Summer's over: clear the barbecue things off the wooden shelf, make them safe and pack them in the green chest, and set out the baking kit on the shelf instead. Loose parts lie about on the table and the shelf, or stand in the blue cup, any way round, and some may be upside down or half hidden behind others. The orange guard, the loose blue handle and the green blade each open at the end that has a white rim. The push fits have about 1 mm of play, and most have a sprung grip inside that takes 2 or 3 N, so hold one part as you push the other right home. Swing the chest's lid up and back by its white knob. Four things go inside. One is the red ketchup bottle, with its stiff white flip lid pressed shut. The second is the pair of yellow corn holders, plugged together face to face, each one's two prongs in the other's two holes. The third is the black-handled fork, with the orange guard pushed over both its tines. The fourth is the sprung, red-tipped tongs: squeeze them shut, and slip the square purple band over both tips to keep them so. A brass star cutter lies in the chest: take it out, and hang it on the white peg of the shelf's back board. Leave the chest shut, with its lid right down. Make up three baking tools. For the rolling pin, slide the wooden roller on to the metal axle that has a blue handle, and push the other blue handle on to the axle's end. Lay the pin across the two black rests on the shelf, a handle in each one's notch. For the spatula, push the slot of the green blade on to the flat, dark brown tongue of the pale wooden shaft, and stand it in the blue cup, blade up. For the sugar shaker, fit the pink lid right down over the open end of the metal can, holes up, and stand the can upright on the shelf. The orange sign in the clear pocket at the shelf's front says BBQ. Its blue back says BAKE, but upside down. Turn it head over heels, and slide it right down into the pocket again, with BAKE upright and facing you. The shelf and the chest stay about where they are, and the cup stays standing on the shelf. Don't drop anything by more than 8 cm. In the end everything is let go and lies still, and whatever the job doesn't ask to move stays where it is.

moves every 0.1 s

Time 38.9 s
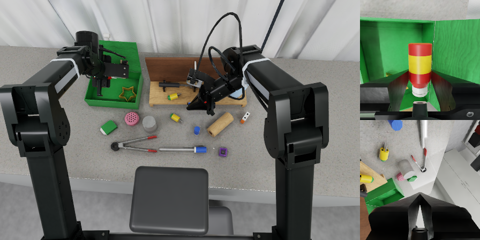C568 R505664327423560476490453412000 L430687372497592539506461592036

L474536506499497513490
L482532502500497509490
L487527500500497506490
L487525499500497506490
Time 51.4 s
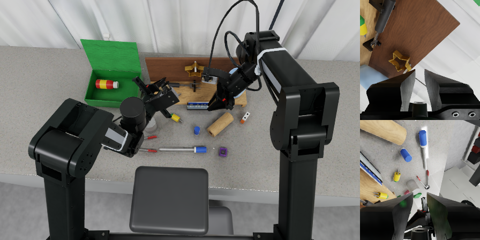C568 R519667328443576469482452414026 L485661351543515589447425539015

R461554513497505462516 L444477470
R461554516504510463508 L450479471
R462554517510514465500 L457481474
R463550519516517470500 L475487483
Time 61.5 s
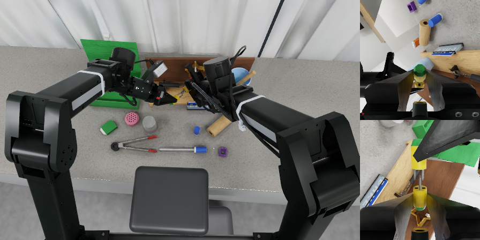C568 R505662346452571552452429552020 L496663333582557498452571551020

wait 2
R499501499499499500490
R499501498499498500490
R499502497498497500490
R499502498498497500490
R499501499
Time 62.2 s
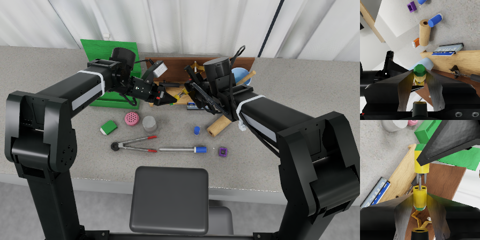C568 R504663344450572549451430552020 L496663333582557498452571551020

R499499500
R498499500
R497499499
R497499499
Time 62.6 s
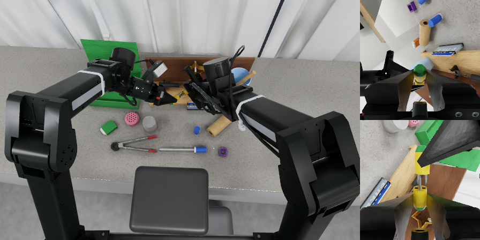C568 R504663344450572549450430552020 L496663333582557498452571551020

R497499499
R497499498
R497499498
R497499497
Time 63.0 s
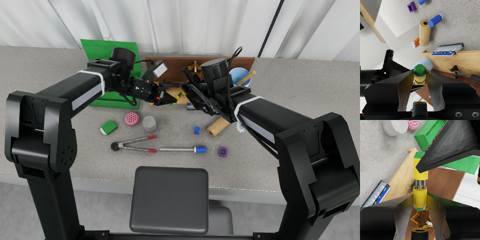C568 R502663343449571548450430551020 L496663333582557498452571551020

R498500497
R498500498
R499500498
hold
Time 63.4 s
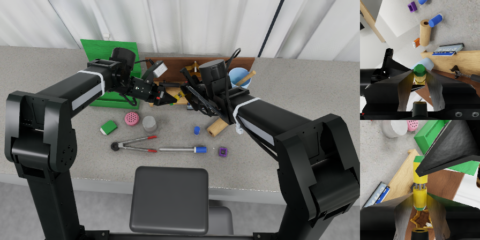C568 R501663342450571549450430551020 L496663333582557498452571551020

hold
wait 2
R498500497 L500499501
R495501495498499501490 L501499501
R490502491497498502490 L502498503502500499490
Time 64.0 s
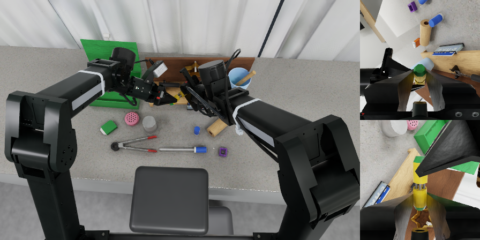C568 R501663342451571550451430552020 L496663333582557498452571551020

R485502486496496502490 L504496504503500499490
R485502485497496502490 L504496504503500499490
R485502485497495503490 L504497503503500498490
R486502486496495503490 L503497504503500499490
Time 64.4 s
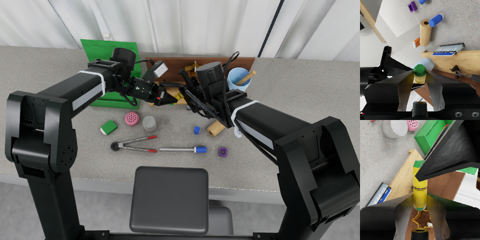C568 R501663341452572550451431553020 L496663333583556498453571552020

R485501487496494503490 L503496504503500499490
R486501488497494503490 L503495504503500499490
R488501490497494503490 L503495504503500499490
R488501490497494503490 L502496504
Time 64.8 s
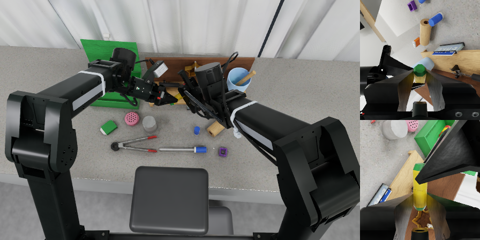C568 R500663340452572550451431553020 L496663333583556498453571552020

R488501489497494503490 L501496503
R488501489497494503490 L501496503
R488501490497494503490 L501497503
R489502490497495503490 L501498503
R489501490497495503490 L501498503
R489501490497495503490 L501498503
R489502490497495503490 L501498503
R489502490497495503490 L501498503
R489501490497495503490 L501498503
R489501490497495503490 L502498503
R489502490497495503490 L501498503
R489502490497495503490 L501498503
R492501493498496502490 L501498502
R495501496498497502490 L500499501501500500490
R498501498499499501514 L500499501
R501500500500500500512 L500500500
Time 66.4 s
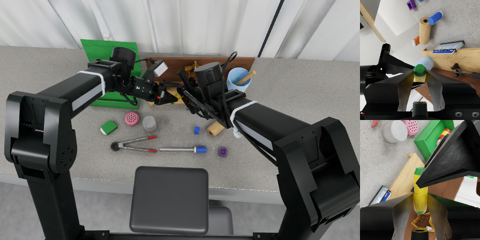C568 R498663339449572547451430552026 L497662334583556500453570554020

R504501503501501499508
R512501510503505497500 L499502495496500500490
R513498508503505497500 L499502494496500500490
R515496506503505497500 L499502494496500500490
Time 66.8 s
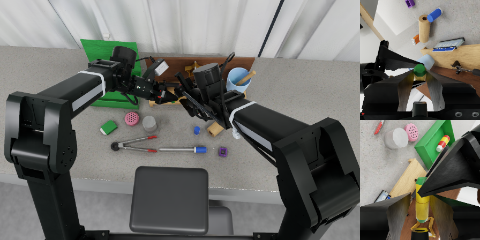C568 R497662337447572546451430552030 L497662335583556500453569555020

R521487500503505497500 L496503497498500501490
R526481496502505496500 L494504499500501501490
R539484497505502495500 L479511510510502504490
R550491500509499493500 L465518519519504507490
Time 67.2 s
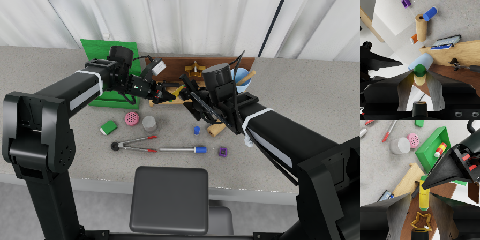C568 R502656331444571543449430549030 L493662337582557504453564561020

R567506506516493490508 L450526528526505513490
R573516509522485488508 L445531530529507516490
R577524512528481487511 L444532531529509518490
R575527512532478486508 L444532533528510519490
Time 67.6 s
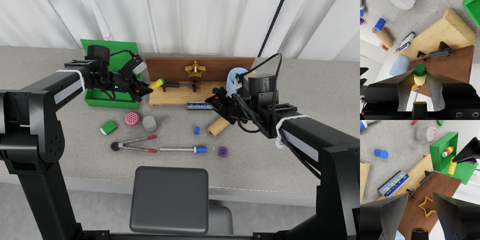C568 R525663330436564542437425519042 L473671350571567521450528582020

R574531510536478485510 L446532534526510520490
R573533509540478484507 L447532534524510521490
R570537508544479483505 L451532536520510521490
R568540507547480482500 L454533537518510521490
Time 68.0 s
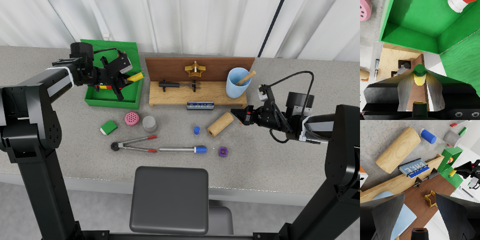C568 R547676330426548547434433464051 L453681365557574536458488590020

R561545506550482480500 L466534528511507516490
R556546507552485478500 L476536519506505512490
R539543506546490479500 L489535506501503506490
R526539506540494481500 L495535498498501503490
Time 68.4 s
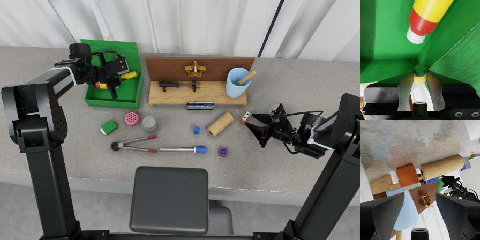C568 R560693329420529553440475424051 L446692373550576541466473590020

R515527507527498485500 L497531495497500501490
R510518508517501488500 L497527495
R511510509509504491500 L497520495
R513508508504506493500 L497514495
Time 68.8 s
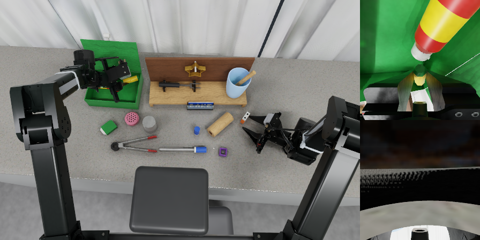C568 R559698329418523553445496417051 L446698373550576541467473590020

R514506507501507494500 L497511495497499501490
R514506507500507495500 L497510494497499501490
R514507506499507495500 L498510494497499501514
R514507506499507496500 L498510493496499501509
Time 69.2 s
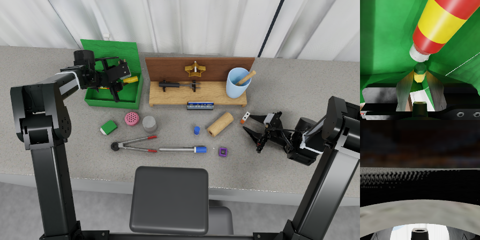C568 R560698330420523555443499418051 L446698373549576542467472590025

R512507505499506496500 L498510493496499501505
R508504504499504497500 L498509493496500500500
R505502503499503498500 L499506495
R503501501 L499502498
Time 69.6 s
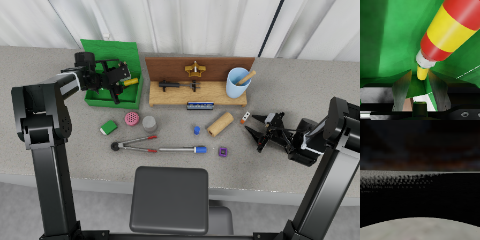C568 R562700331423526558440499420051 L445700372549578539466475591029

hold
hold
hold
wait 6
L498496498
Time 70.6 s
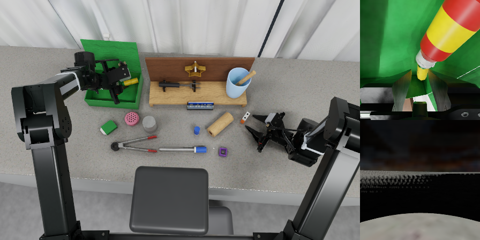C568 R563700331423526558439499420051 L445701371549578539466476591029

L495492496
L495485492498495499500
L497477490496491498500
L509472491489477494500
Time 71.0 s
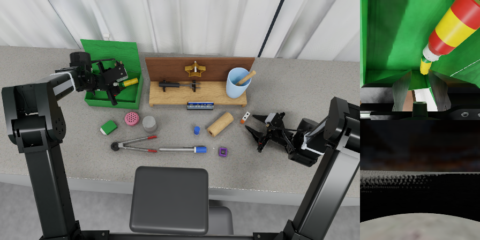C568 R563700331423526558439499420051 L444696367548579539458481589029

L520472491483464491500
L530472489481454487500
L534471488481450484500
L533471490483447482500
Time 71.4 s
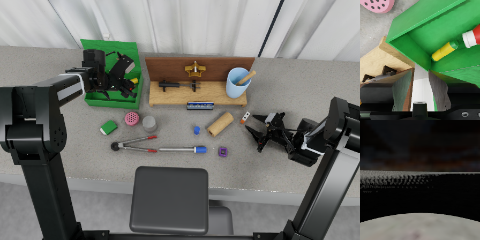C568 R563700331423526558439499420051 L456686362539582542418510556029

L529471492485445481500
L530474493487444478500
L530476494489444476500
L530480496491445474500
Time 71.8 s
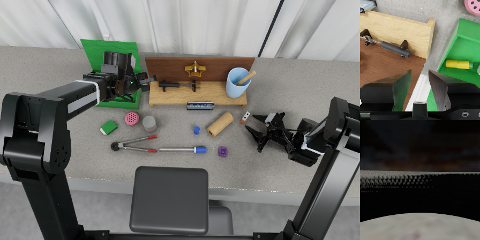C568 R563700331423526558439499420051 L470678357530581550409540490029

L531483498494445472500
L532492502495445469500
L532500506497446467500
L530515512498451468500
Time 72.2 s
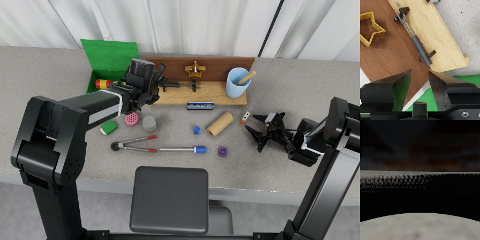C568 R563700331423526558439499420051 L484678357524576561453564439029

L528529516499456470500
L517528516500468478500
L509518516502478486500
L501504513504488493500
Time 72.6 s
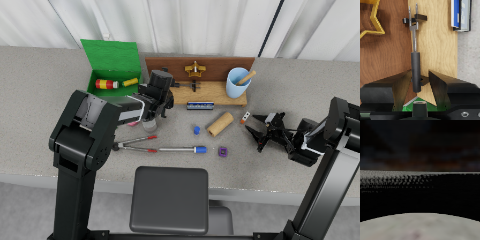C568 R563700331423526558439499420051 L491689360521572566493568427029

L499497508504494498500
L498495505503497500500
L497497503502497501500
L497497503502498501500
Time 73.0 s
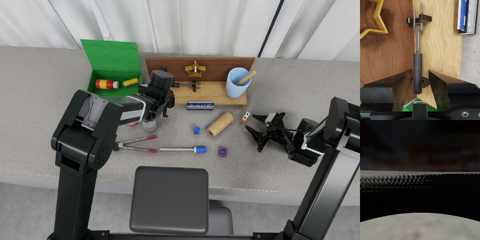C568 R563700331423526558439499420051 L491689361520571567496569428029

L497497503502498502500
L498497502
L499498501
L500498501
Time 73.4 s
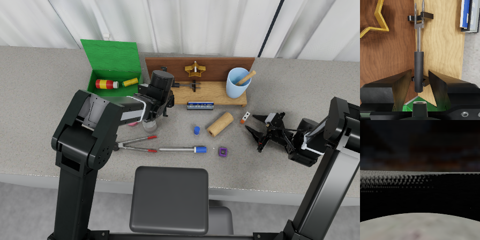C568 R563700331423526558439499420051 L491689362518571568497570429029

hold
hold
R497501503 L501501503
R493502506 L502504505
R489504509 L502509508
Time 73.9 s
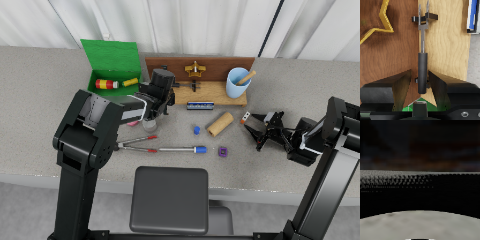C568 R561700332423526558439500420051 L491689364518570569497571430029

R487506511500499500500 L502514509
R491504509 L501512507
R495502505 L499510504
R498502502500500500469 L499507502
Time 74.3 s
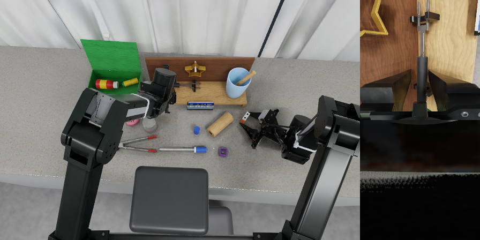C568 R558701335423526558440500420045 L492692366518570569497571430029

R499502502500500500469 L499505500
R499502501500500500481 L499503499
R500501501500500500488 L499503499
R499501501500500500488 L499503499
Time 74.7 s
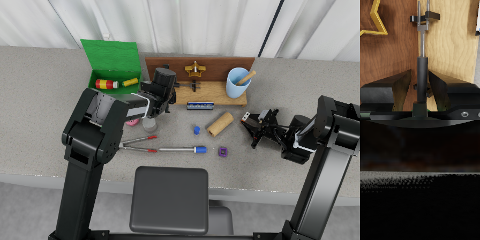C568 R558701335423526558440500420033 L492692367518570569497571430029

R499501501500500500488 L499504498
L499503498499500500478
L499502499499500500478
L499502499500500500490
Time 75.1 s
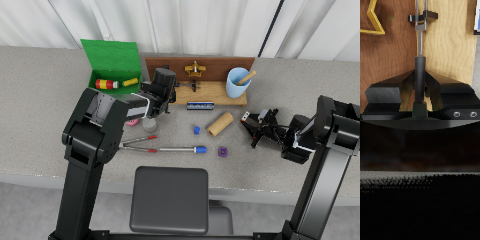C568 R558701335423526558440500420033 L492693366518570569496570429017

L500501500500500500491
L500500500500500500491
hold
R501500500 L500498500
R501498500 L500495500
R500492500 L500488500
R500485500 L500481500
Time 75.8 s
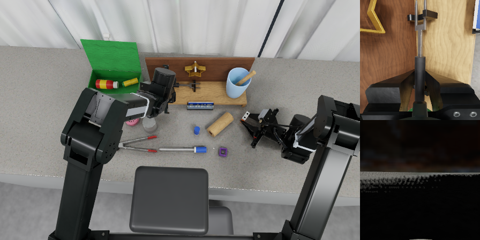C568 R558700335423527558439499421033 L492691366518571568496570428017

R500484499 L501480500
R500487499 L501484500500500499490
R499493498 L501491492493501497490
R499495498 L501493485487501495490
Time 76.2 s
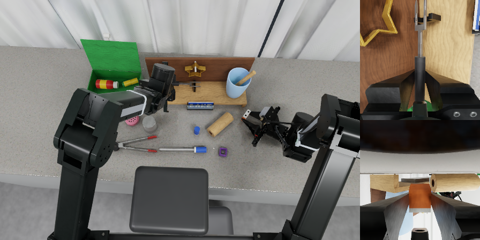C568 R558697335423527558439499421033 L492688364519574564496566425017

R500496498 L501489475479500492490
R500495499 L501487468473500490490
R499488499506498494490 L501488461468498488490
R497482500511498487490 L500489458466496488490
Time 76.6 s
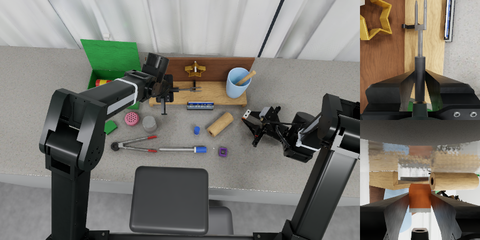C568 R558695335424528559440505420033 L492683353530588537504537407017

R488473502522496473490 L500489453463494488490
R479468501529495463490 L501487451461492488490
R468464503535494457490 L501486446456489487490
R462465505538494455490 L500487442452486486490
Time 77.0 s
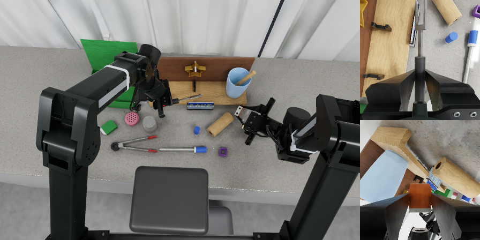C568 R548683335435538566460557428033 L492679337543590497516489402017

R457466506538496457490 L499484437448482486490
R455466507538498459490 L500480435445478487490
R454470506535500465490 L503478440446477488490
R454472506532501469490 L503477445447476490490
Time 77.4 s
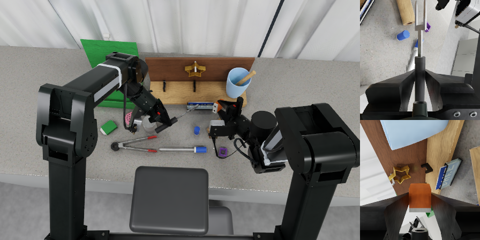C568 R529673336449533579501593462033 L492673316564566460530431435017

R461480502524502478490 L503481461461482494490
R468486499517502485490 L503485476474487496490
R484492497509502493490 L503490489487493498490
R492495496504501497490 L502491494492496499490
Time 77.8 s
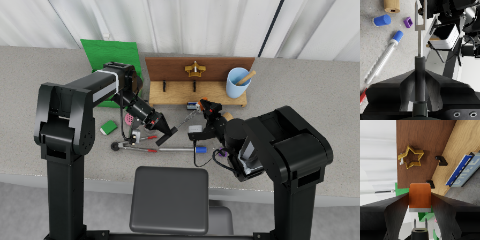C568 R517669335454526585518596480033 L493671308572551453533415459017

R499496498 L502492497495498500490
R500496499 L502492496495498500490
R500496500 L501492497495498500490
R500496500 L502493496495498500490
